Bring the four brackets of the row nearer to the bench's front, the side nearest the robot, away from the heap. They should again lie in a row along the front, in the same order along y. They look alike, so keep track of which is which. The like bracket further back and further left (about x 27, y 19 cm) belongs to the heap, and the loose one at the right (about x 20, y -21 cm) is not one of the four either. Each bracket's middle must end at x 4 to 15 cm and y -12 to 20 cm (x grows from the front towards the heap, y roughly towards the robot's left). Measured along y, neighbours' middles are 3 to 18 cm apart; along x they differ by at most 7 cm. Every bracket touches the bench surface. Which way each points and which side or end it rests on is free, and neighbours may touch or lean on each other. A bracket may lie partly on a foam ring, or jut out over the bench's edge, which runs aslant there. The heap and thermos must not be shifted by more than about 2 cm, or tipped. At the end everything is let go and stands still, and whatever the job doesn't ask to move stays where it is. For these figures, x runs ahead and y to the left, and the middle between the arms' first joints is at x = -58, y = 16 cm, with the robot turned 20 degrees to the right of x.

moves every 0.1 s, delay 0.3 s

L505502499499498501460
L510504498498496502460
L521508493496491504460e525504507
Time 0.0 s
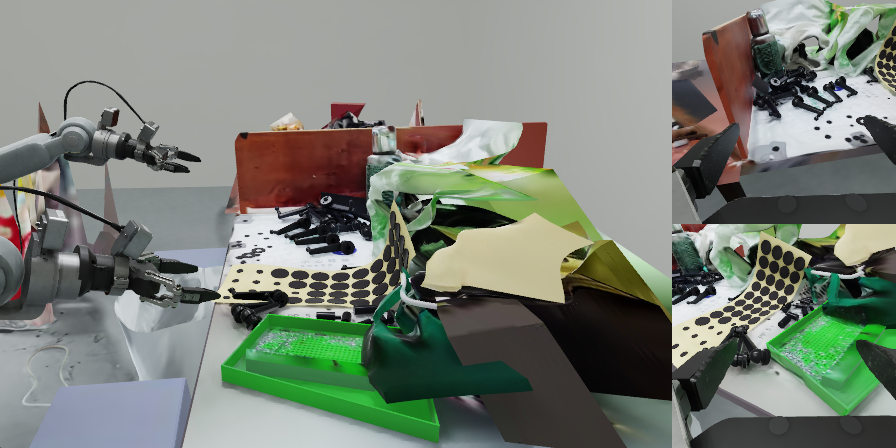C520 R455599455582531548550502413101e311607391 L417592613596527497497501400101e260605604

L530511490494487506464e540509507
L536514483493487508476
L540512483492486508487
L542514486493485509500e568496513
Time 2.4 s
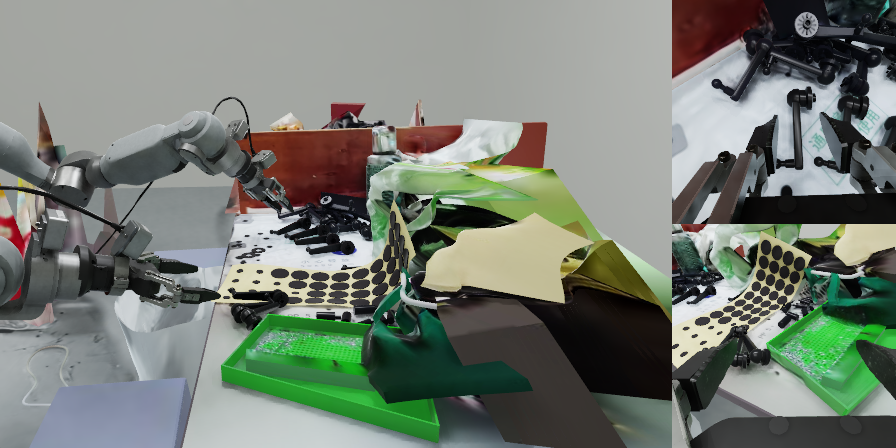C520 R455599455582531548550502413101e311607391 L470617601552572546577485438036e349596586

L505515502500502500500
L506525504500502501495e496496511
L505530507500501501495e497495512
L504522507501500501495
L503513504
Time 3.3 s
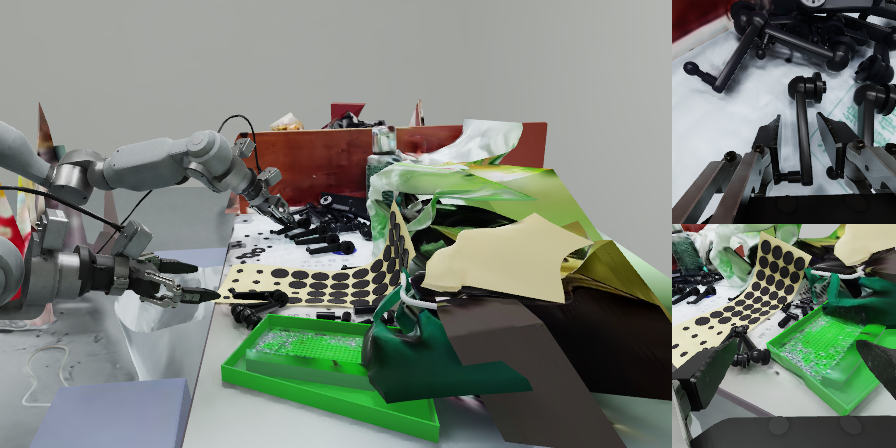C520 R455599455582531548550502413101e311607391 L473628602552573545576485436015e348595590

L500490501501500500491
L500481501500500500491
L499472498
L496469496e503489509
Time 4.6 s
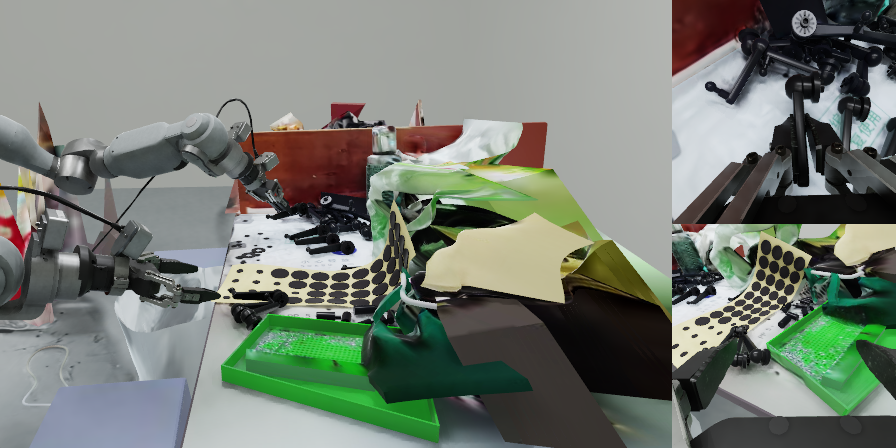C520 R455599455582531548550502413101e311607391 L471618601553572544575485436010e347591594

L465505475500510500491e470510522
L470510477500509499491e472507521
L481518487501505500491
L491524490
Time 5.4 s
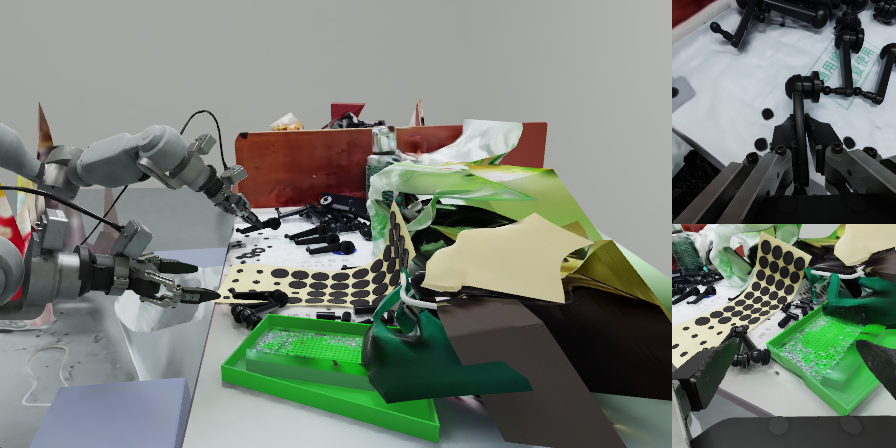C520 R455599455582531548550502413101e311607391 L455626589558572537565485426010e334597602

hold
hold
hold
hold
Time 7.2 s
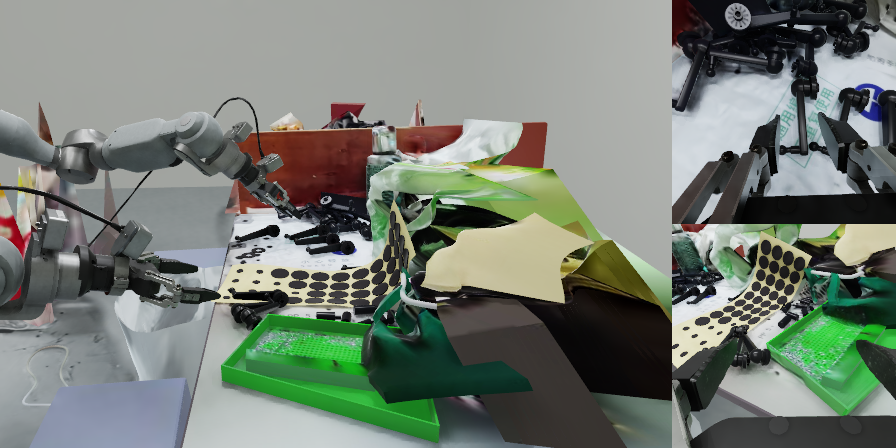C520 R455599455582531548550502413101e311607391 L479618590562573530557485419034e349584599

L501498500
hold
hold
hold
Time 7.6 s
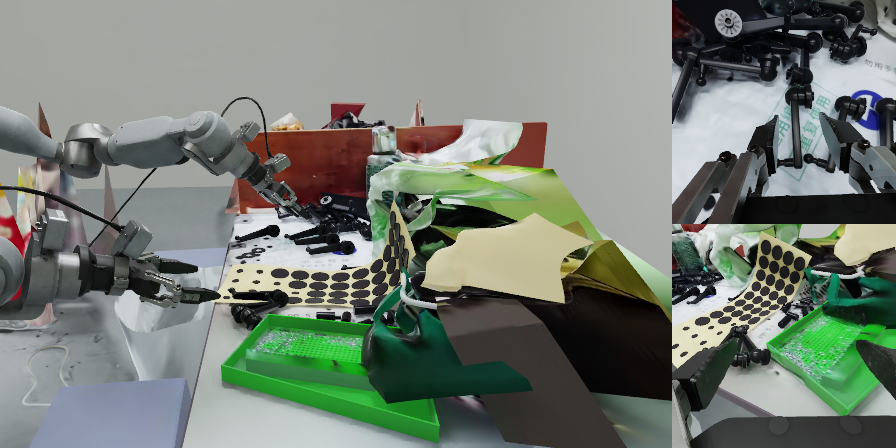C520 R455599455582531548550502413101e311607391 L481618590562573530557485419035e351582599

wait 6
L503507501
L506514502
L506524504501500500496
L506529504
L503526503500500501495e500500499
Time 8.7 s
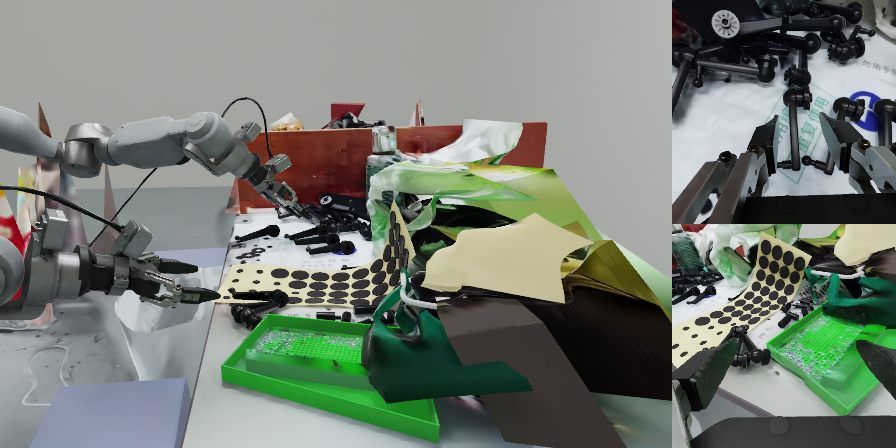C520 R455599455582531548550502413101e311607391 L482619590562572530557485419035e351582599

L502518503e501497501
L501507503501500500468
L500502502500500500469
L500501501500500500480
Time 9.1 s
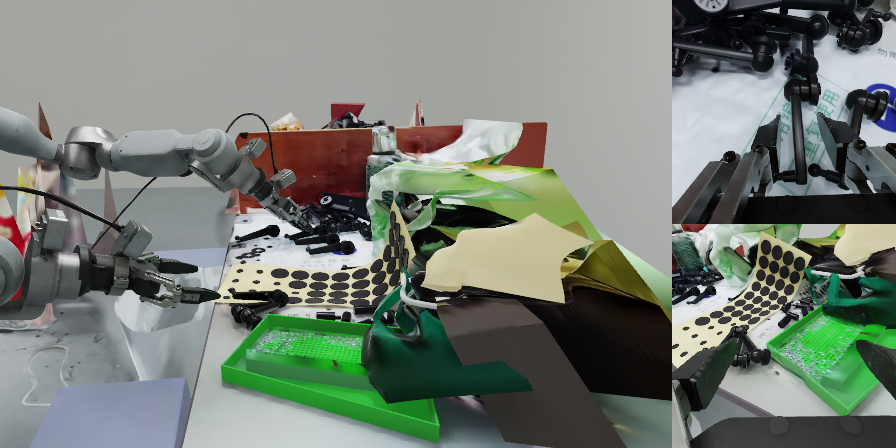C520 R455599455582531548550502413101e311607391 L484628591563572530556485419031e351582598

L500500500500500500491
L500490500500500500491
L500481500500500500491
L497472498
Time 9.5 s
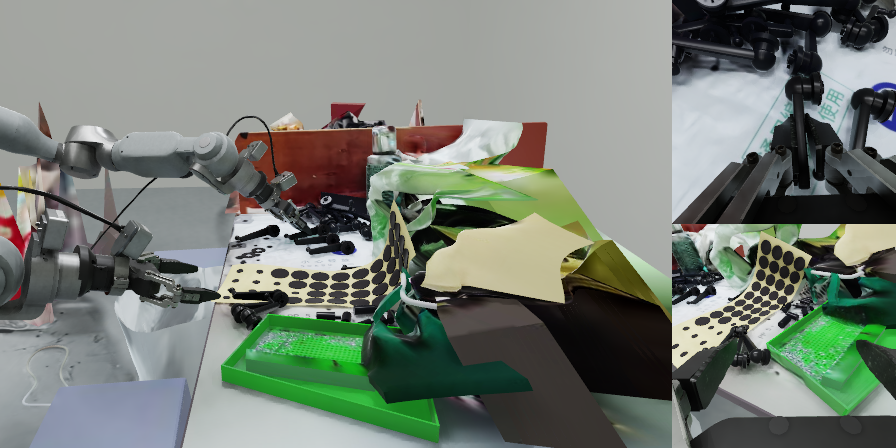C520 R455599455582531548550502413101e311607391 L484628592563572530556485419010e351581599

L494471495e501488508
L496482495e501490506
L500491498
hold
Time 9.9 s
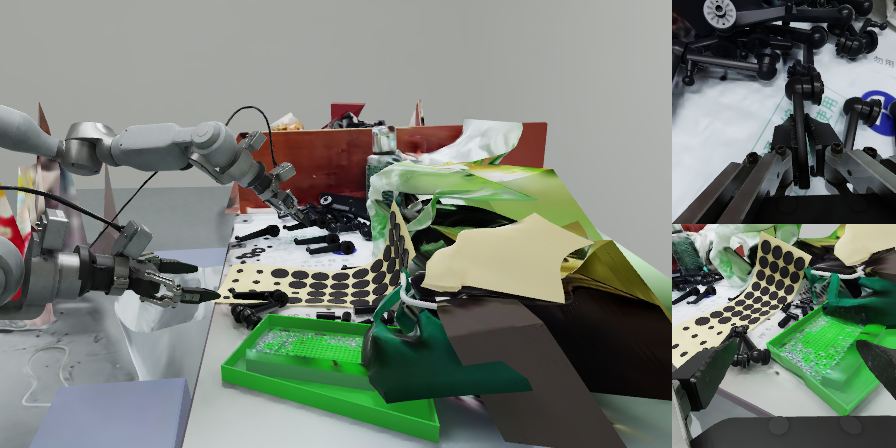C520 R455599455582531548550502413101e311607391 L483619591562572530557484419010e351579600

hold
hold
L492500496
L485500492
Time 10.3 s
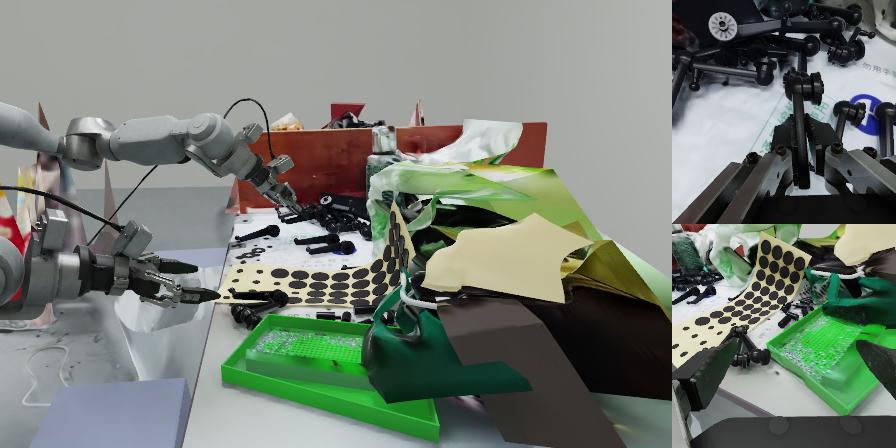C520 R455599455582531548550502413101e311607391 L483618591563572530556484419010e351578601

L470500480
L457500472
L457503469
L462507471
L475518482
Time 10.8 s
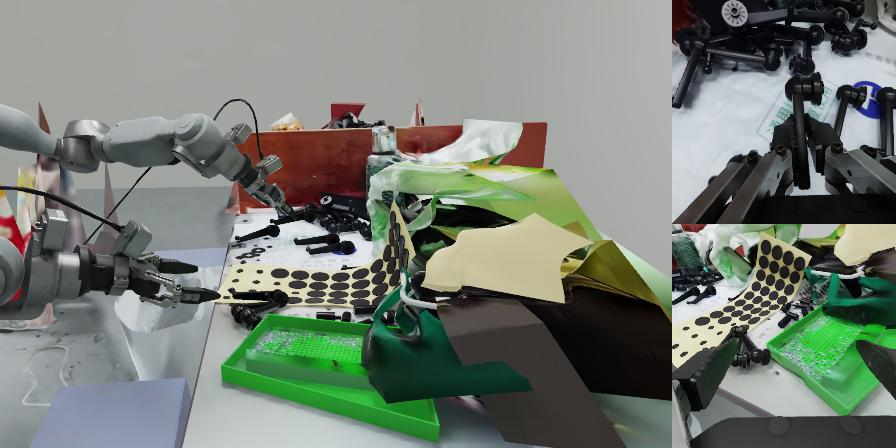C520 R455599455582531548550502413101e311607391 L470618584562572531557485420010e346582604

L487526489
L494524496
L497517498
L499507500e501497501
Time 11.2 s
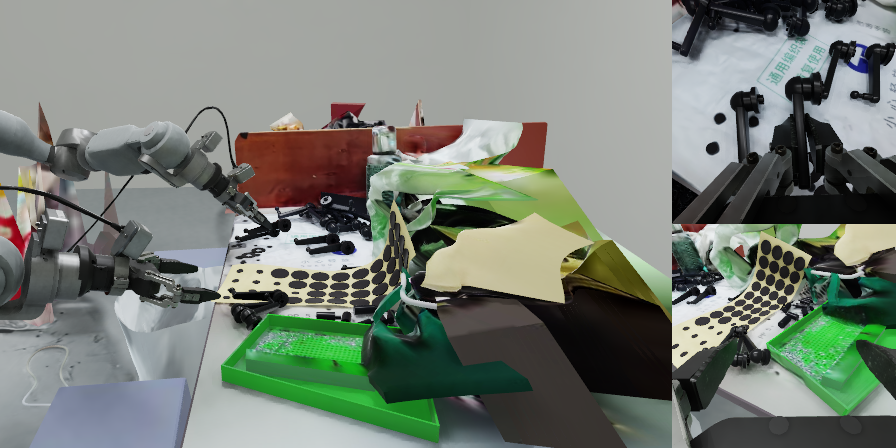C520 R455599455582531548550502413101e311607391 L461623578563572530557484419010e341586606

L499504501e502495502
hold
hold
hold
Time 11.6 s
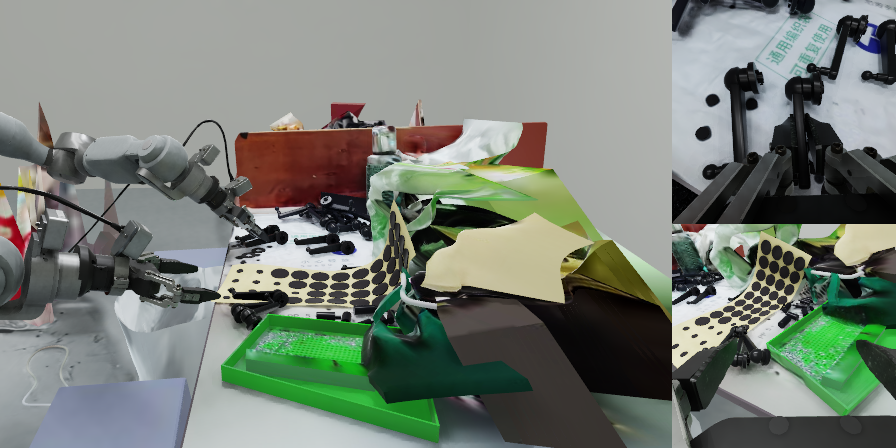C520 R455599455582531548550502413101e311607391 L460628578562572530557485419010e340587606

hold
L501499500500500501521
L501499500500500501521
L501491500501500500517
L500485500500501500506
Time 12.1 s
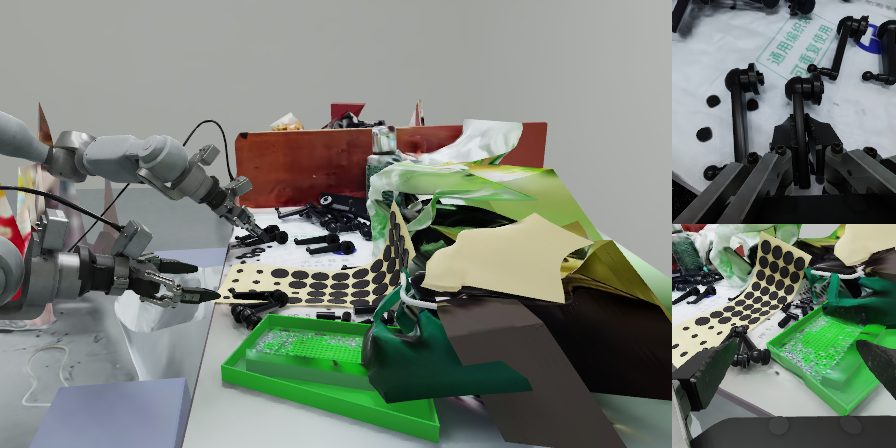C520 R455599455582531548550502413101e311607391 L460628578562572530557485419011e340586607

L510473499500506500500
L520465501500510499500e507477510
L539475504500515499500e511473508
L551491507501519500500
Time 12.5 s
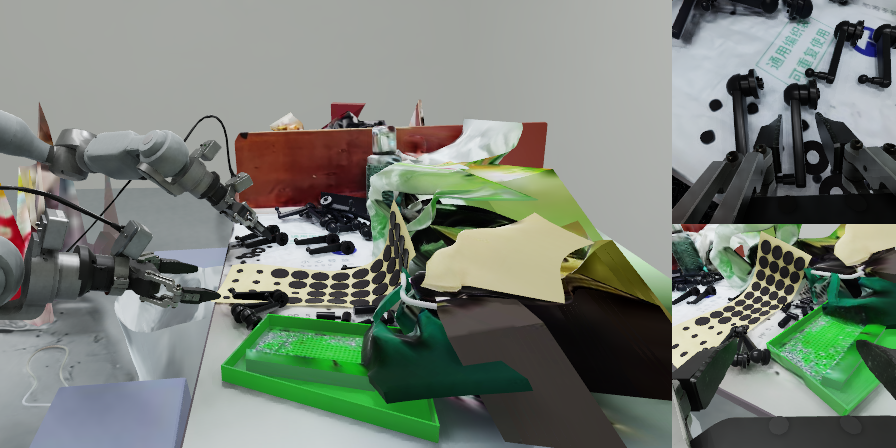C520 R455599455582531548550502413101e311607391 L461623577562573528553486417029e342583607

L546503510501516501505
L539503510501512501505
L527502507500508500505e513476499
L517501506500505500500e509476502
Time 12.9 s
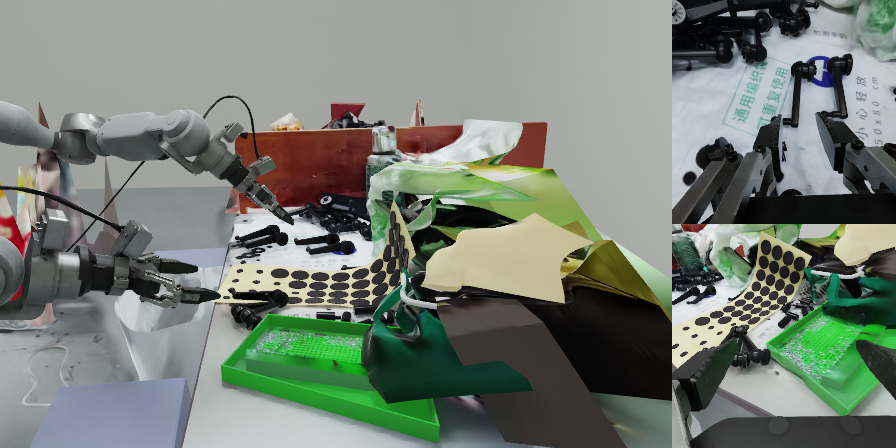C520 R455599455582531548550502413101e311607391 L479617577568572511531485406031e346574609

L507501506
L502501504
hold
hold
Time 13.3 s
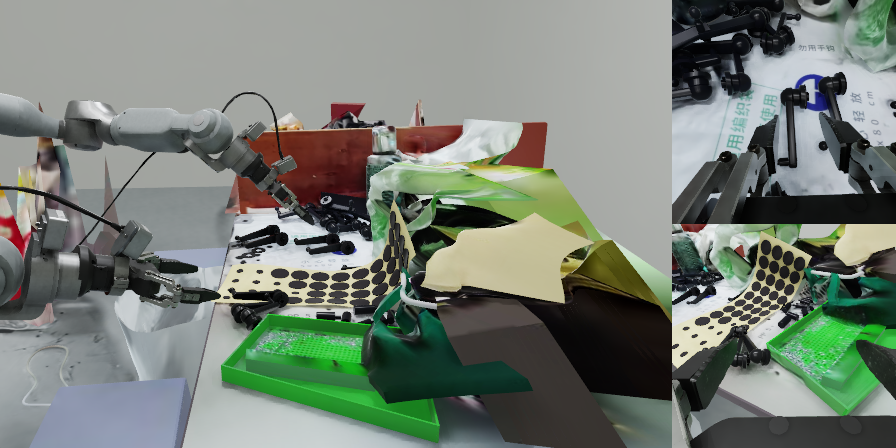C520 R455599455582531548550502413101e311607391 L487617579569572505522485404035e350568609

hold
L502508500
L504515500
L505525501501499501496
L506531501e506499494
L505525500500500501495e506495496
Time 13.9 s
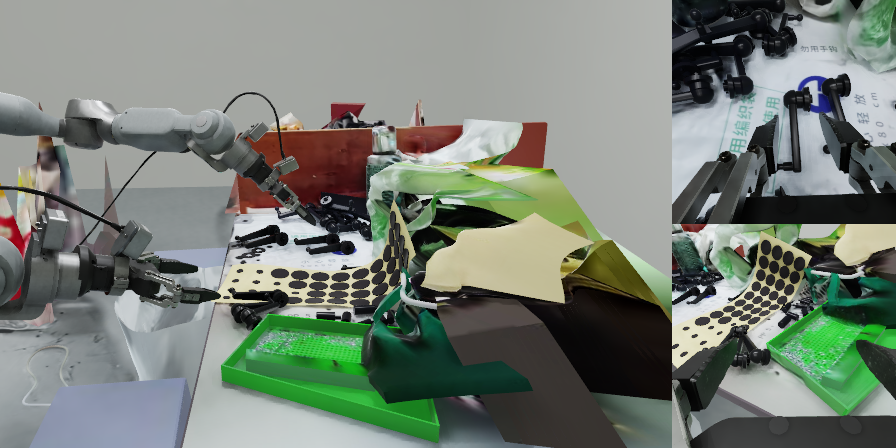C520 R455599455582531548550502413101e311607391 L488619579569572504522485404035e350567608

L503515503
L502505503500500500468
L501502500500500500469
L500501500500500500480
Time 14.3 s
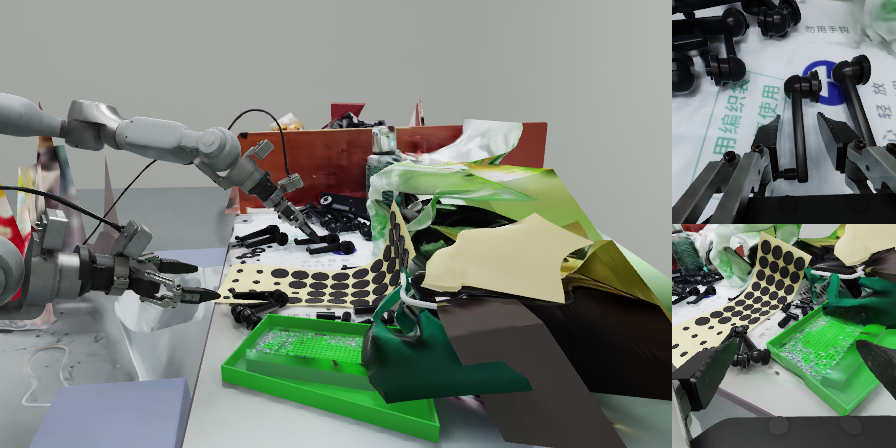C520 R455599455582531548550502413101e311607391 L490628579568573505523485404031e352567606

L500501500500500500491e502490502
L500491500500500500491e502484504
L499481501501500500491
L497473498
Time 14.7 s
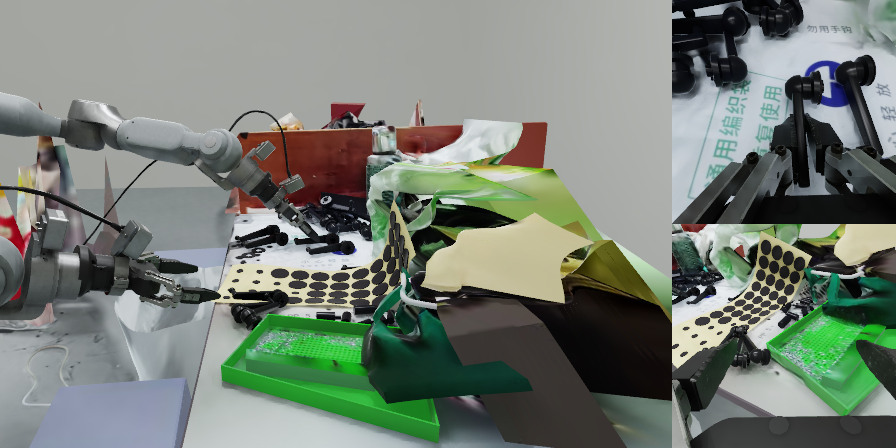C520 R455599455582531548550502413101e311607391 L490628579569573504522484404010e352566607

L495472493
L497482494
L499492497e500493502
Le500495501
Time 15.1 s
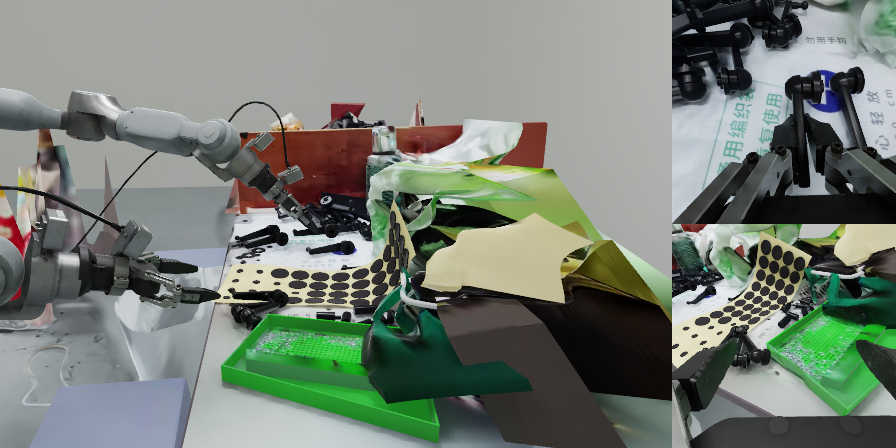C520 R455599455582531548550502413101e311607391 L489621579568573505523485404010e352561608

hold
L500499498
L500499498
hold
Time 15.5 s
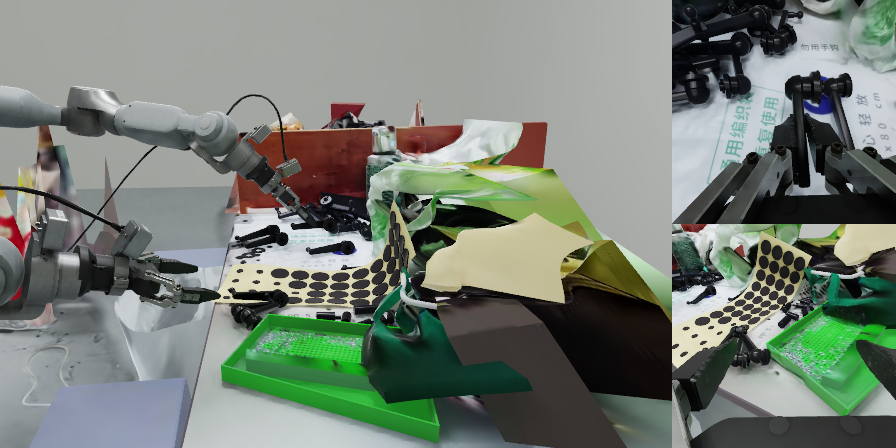C520 R455599455582531548550502413101e311607391 L489619578568573505523485404010e352560609

L494499494
L488499490
L474499479
L463500470
L462505466
L466510468
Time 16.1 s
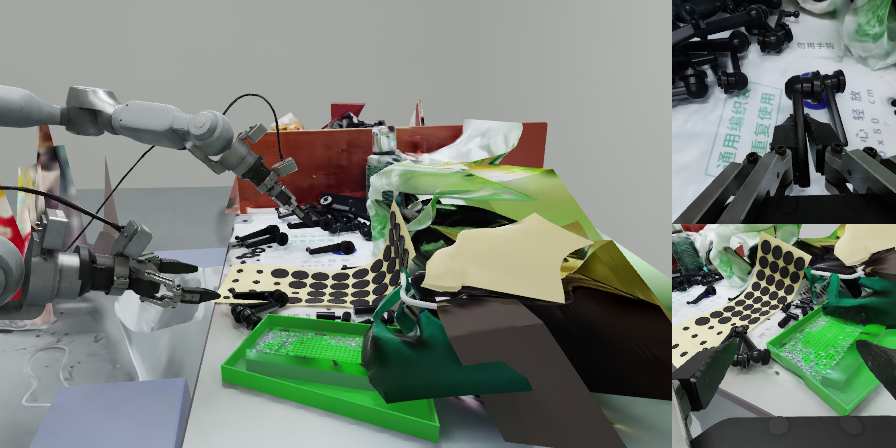C520 R455599455582531548550502413101e311607391 L484618576569573506524486404010e350560611

L478520481
L487527489
L494524497
L497516498
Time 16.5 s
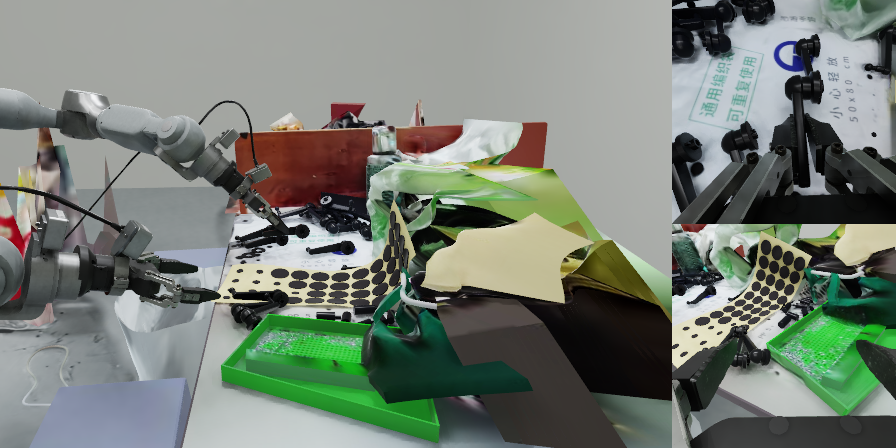C520 R455599455582531548550502413101e311607391 L471622565569572505523485404010e346564614

L500507499
L500503500
L499503500
L500502500
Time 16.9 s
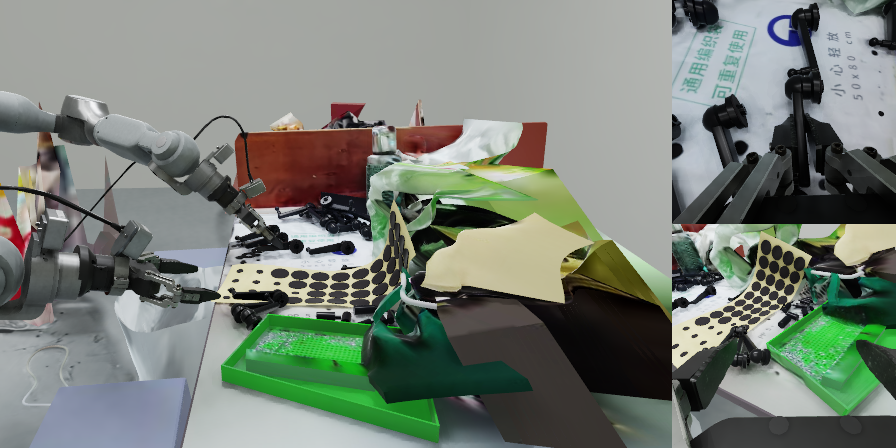C520 R455599455582531548550502413101e311607391 L470627564569573505522485404010e345566614

L500502500
hold
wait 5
L500500500500500500521
L500499500500500500521
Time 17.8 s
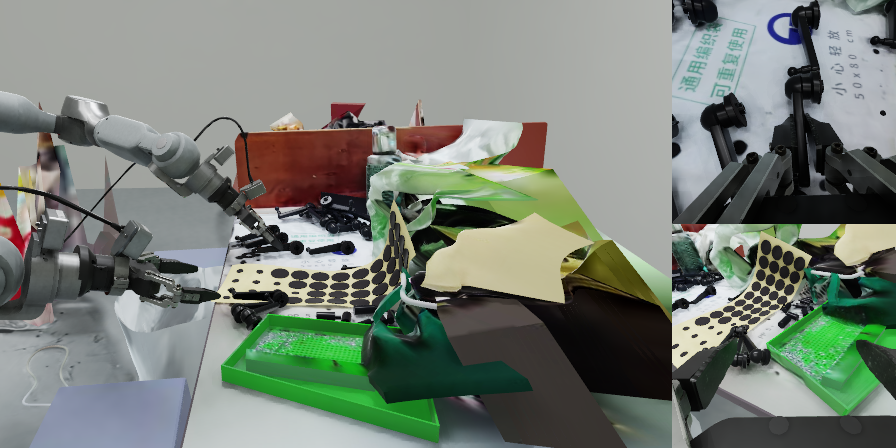C520 R455599455582531548550502413101e311607391 L470627564569573505523485404010e345566614

L500492500500500500517
L500486500500499500506
L510472501500498499500
L519463501500497499500
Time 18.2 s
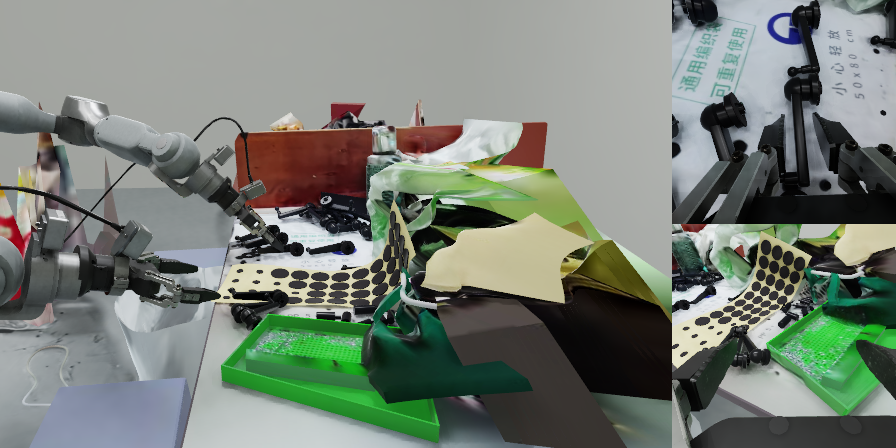C520 R455599455582531548550502413101e311607391 L470627564568573505523485404029e346565613

L537473502500495499500
L550488504500493499500
L547500505500493500505
L539500508501494500505
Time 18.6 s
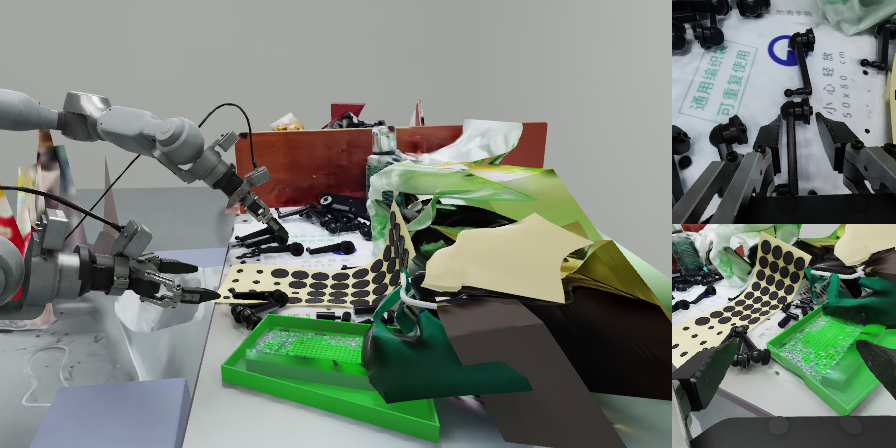C520 R455599455582531548550502413101e311607391 L480617563568572508527485405030e352562608

L526499508501495500505
L516499506500497500500
L508499504
L503498503
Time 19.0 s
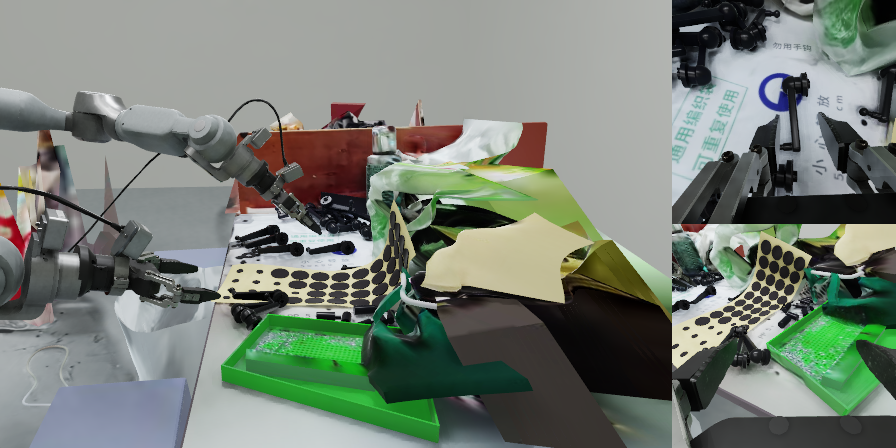C520 R455599455582531548550502413101e311607391 L493618564568573513534485407035e360561598

L501498501
L501498500
L500498500
L500498500
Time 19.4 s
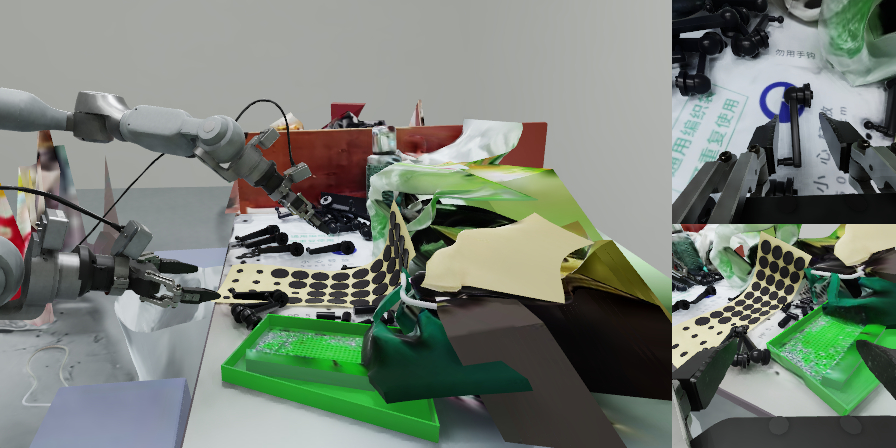C520 R455599455582531548550502413101e311607391 L495618565568573513534485407035e362561596

L500498500
L500498500
L500498500
L501498501
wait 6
L502507501
L505515501
L506525502500499500496
L506531502
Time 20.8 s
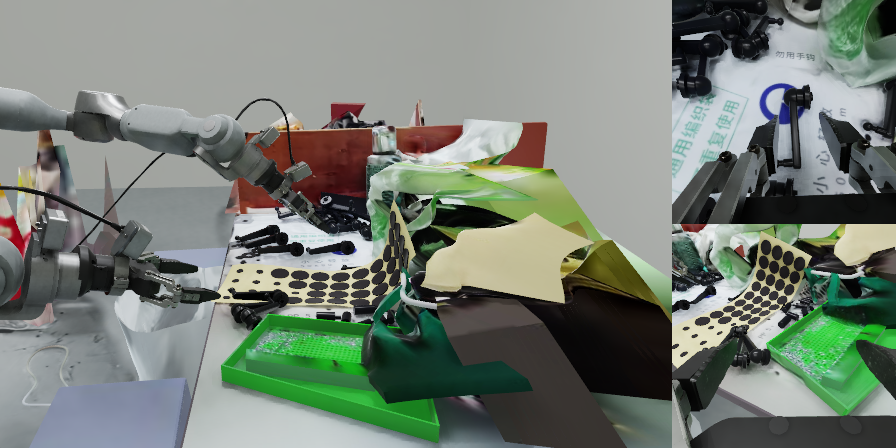C520 R455599455582531548550502413101e311607391 L495617565568572513534485407035e362561595

L504525502500499501495
L503517503
L502508502500500500468
L500505501500500500469
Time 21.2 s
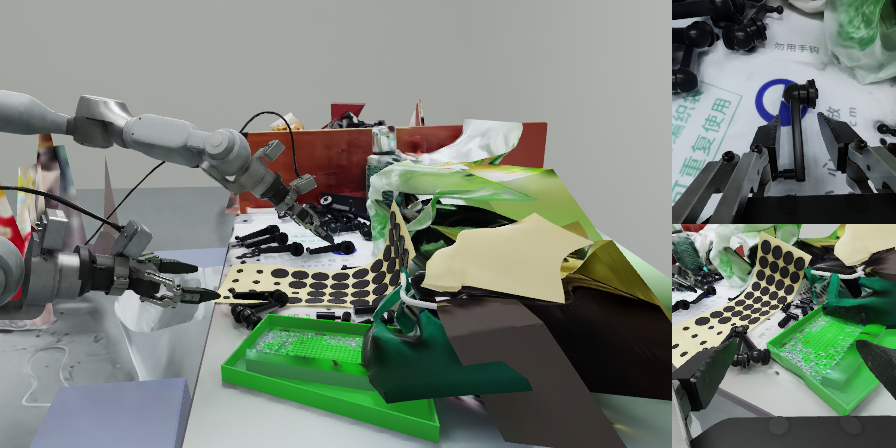C520 R455599455582531548550502413101e311607391 L498627566568572514535485407032e363563593

L499503500500500500480
L499502500500500500491
L499492499500500500491
L499483499500500500491
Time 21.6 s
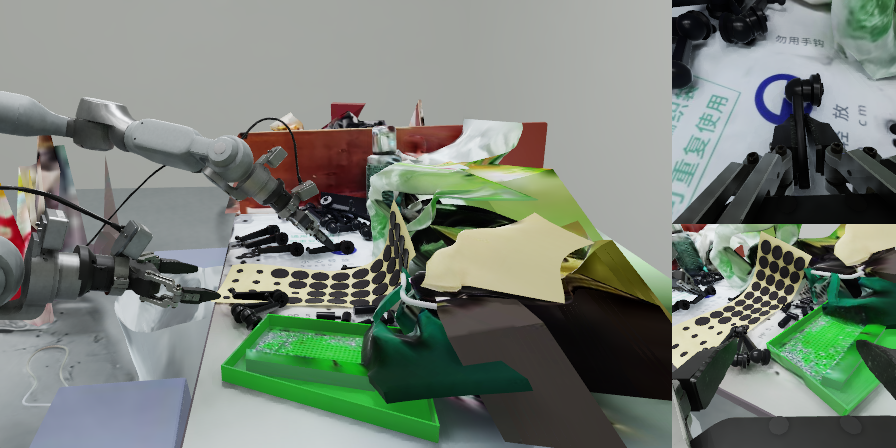C520 R455599455582531548550502413101e311607391 L499628566568572514534485407009e363564592

L497474496
L495470494
L496482494
L499492496
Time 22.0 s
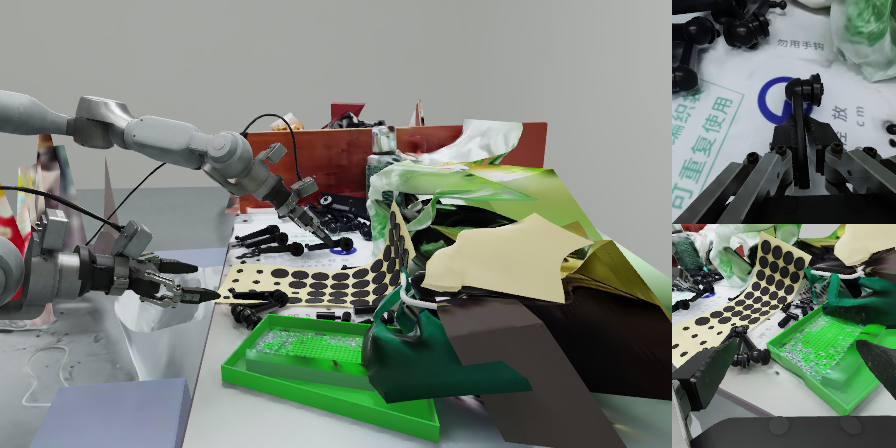C520 R455599455582531548550502413101e311607391 L498623567568572514535486407010e363563593

hold
hold
hold
L499501499
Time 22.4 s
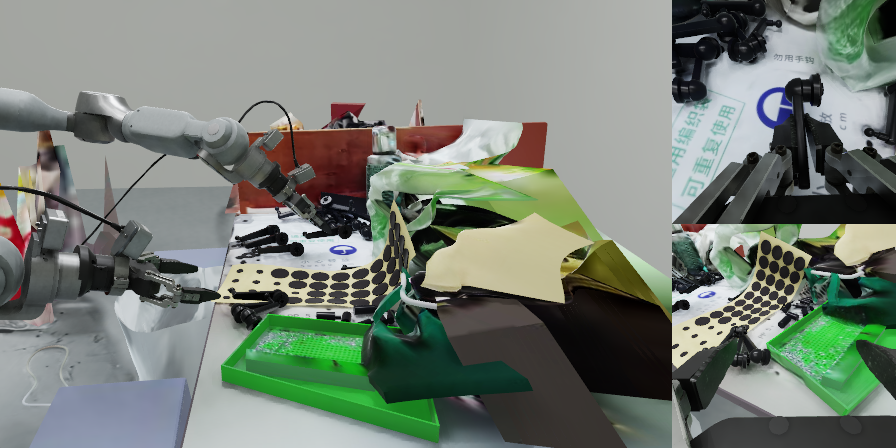C520 R455599455582531548550502413101e311607391 L496618565568572514535485407010e362561595

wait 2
L493500495
L487500491
L474499480
L464499472
L464504468
L468510470
L479519482
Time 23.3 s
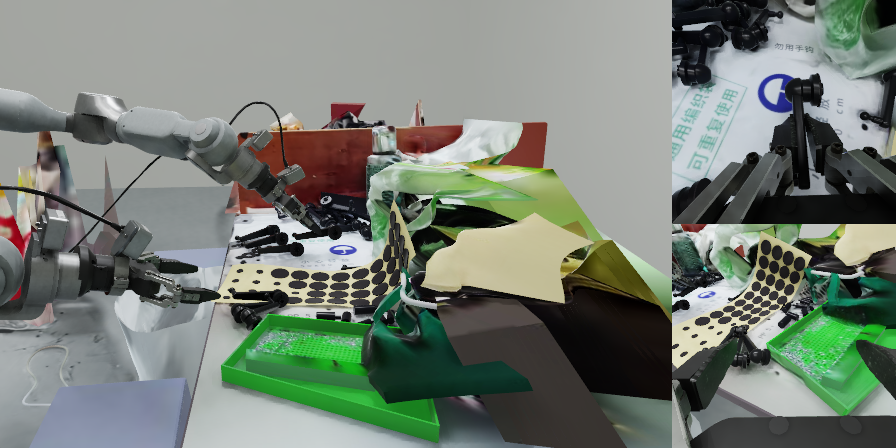C520 R455599455582531548550502413101e311607391 L486618559568572515536486408010e360563598

L489526491
L496522498e497516496
L498515500e498512496
L500507499
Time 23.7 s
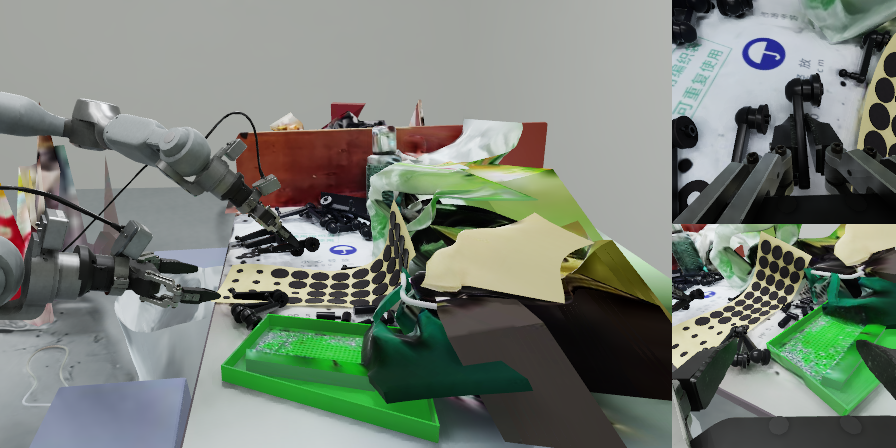C520 R455599455582531548550502413101e311607391 L479624552568572514534485407010e357567600

L501502500
hold
hold
hold
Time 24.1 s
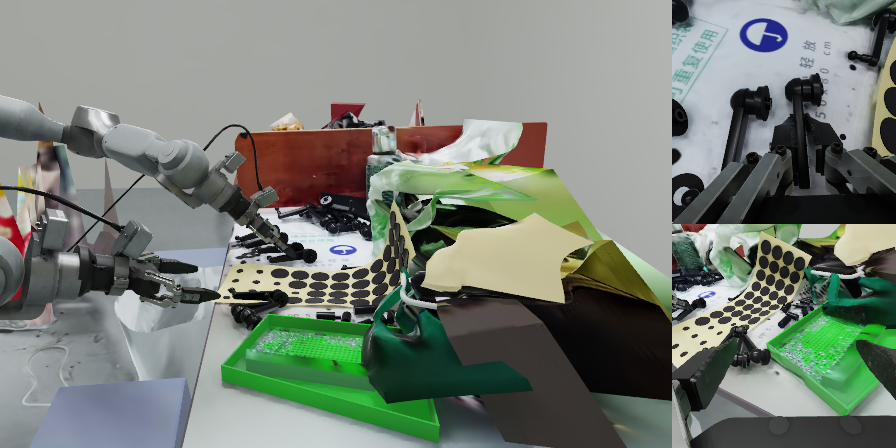C520 R455599455582531548550502413101e311607391 L478628552568572514534485407010e356570600

L501499500500500500521
L501499500500500500521
L499493499500500500517
L498487498500500501506
L490472497502500501500
L483460497503499500500
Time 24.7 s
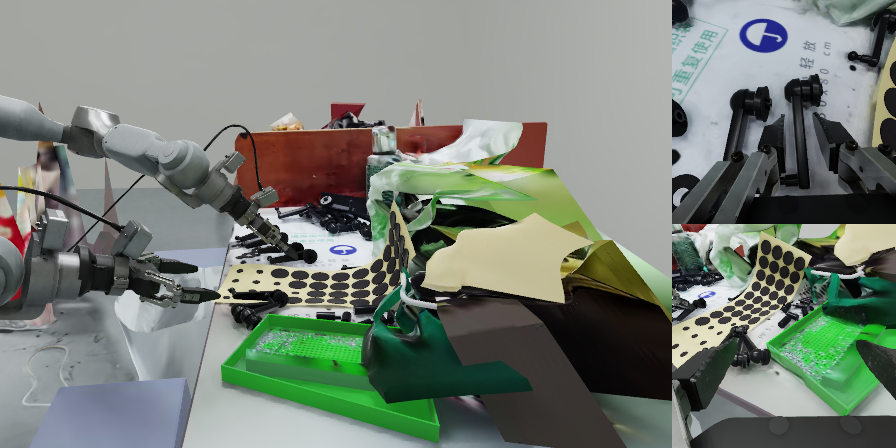C520 R455599455582531548550502413101e311607391 L478628553568572514535485407028e356569600

L470458498504500500500
L460462501505500500500
L456466503506500501500
L457467501506500501500
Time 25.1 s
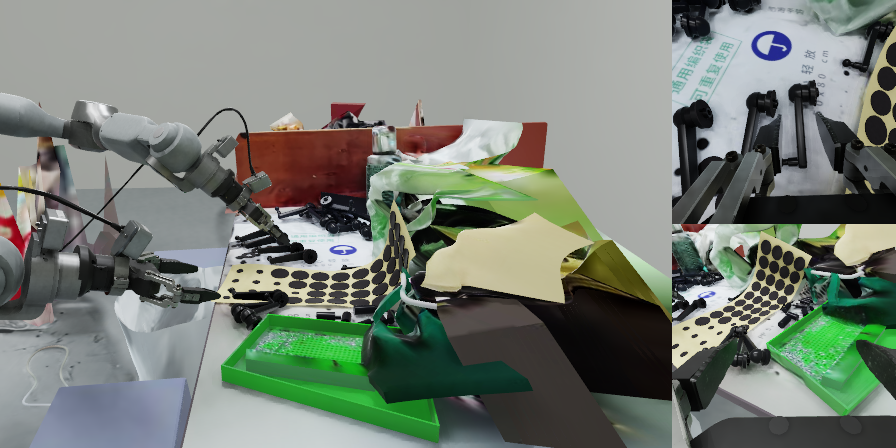C520 R455599455582531548550502413101e311607391 L471616553566573518537490408030e356566603

L464470501505500500506
L471475500503501500506e495473513
L480484500e497470511
L488487503503500499500
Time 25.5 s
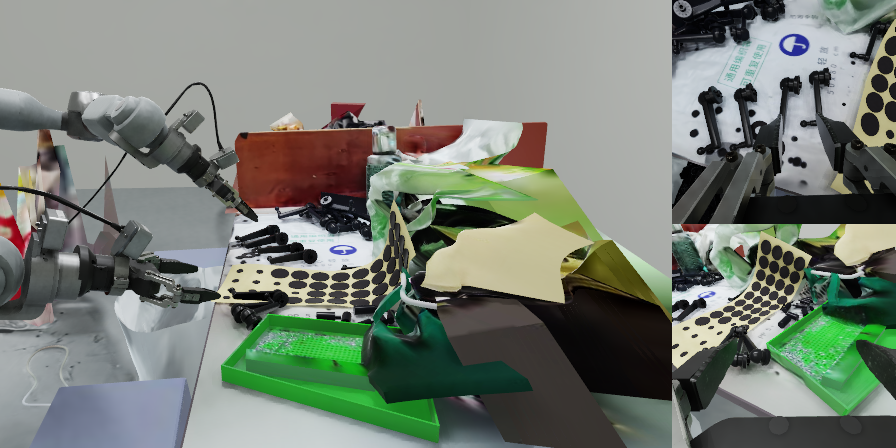C520 R455599455582531548550502413101e311607391 L452603555564573525538498408033e352559609

L494495501
L498499499e501492501
Le500493501
hold
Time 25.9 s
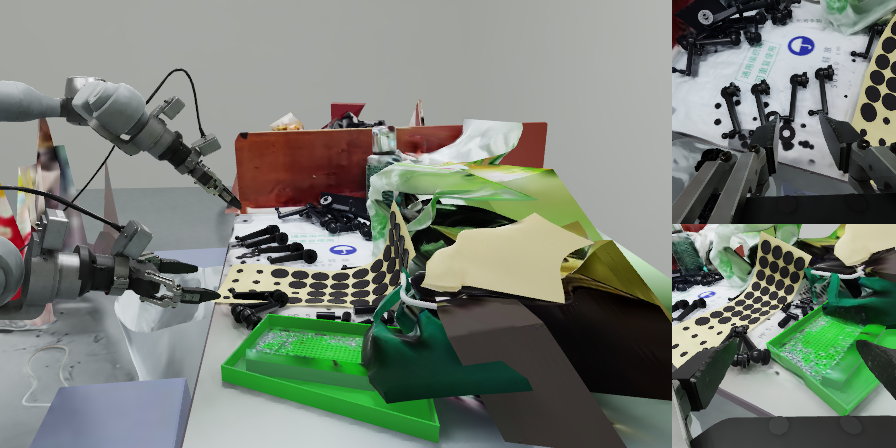C520 R455599455582531548550502413101e311607391 L448600556564572527539500408035e351553612

hold
hold
hold
hold
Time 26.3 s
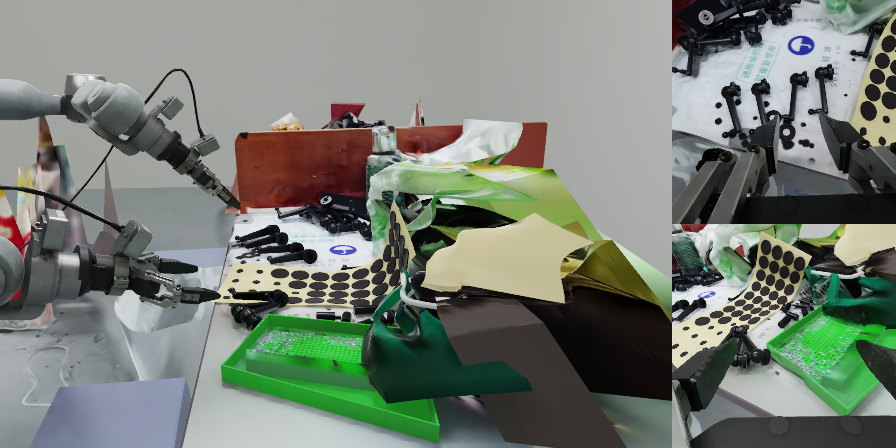C520 R455599455582531548550502413101e311607391 L448599556564572527538500408035e352552612

hold
hold
hold
hold
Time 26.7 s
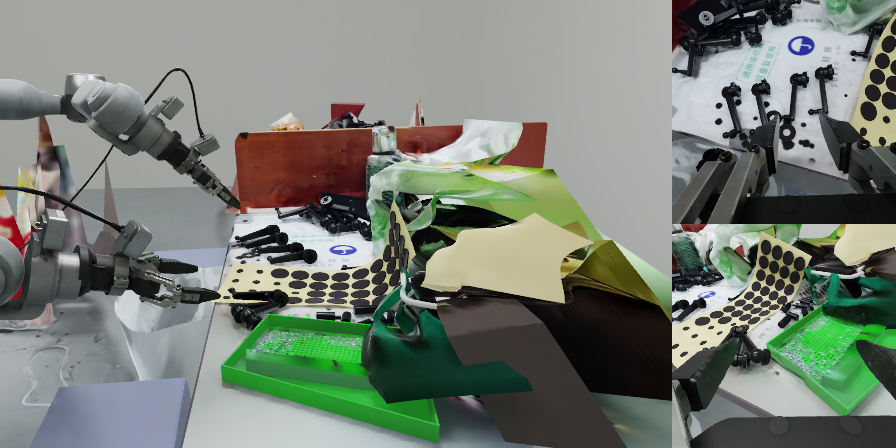C520 R455599455582531548550502413101e311607391 L448599556564572527538500408035e352552612

hold
hold
hold
hold
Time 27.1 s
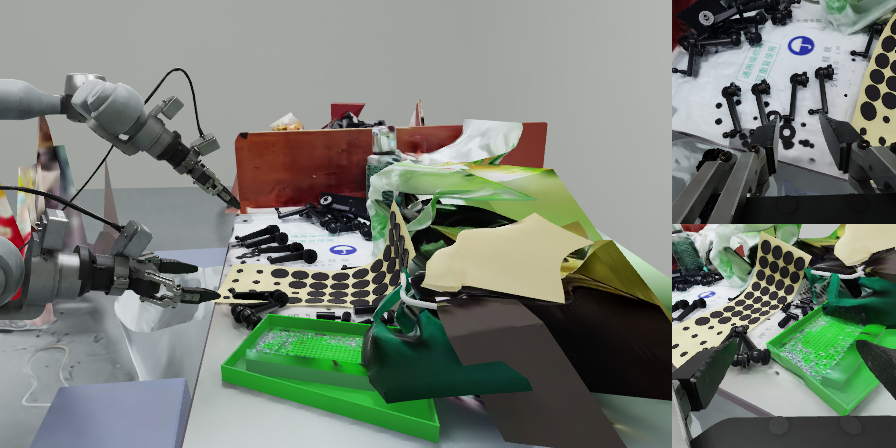C520 R455599455582531548550502413101e311607391 L448599556564572527538500408035e352552612

done
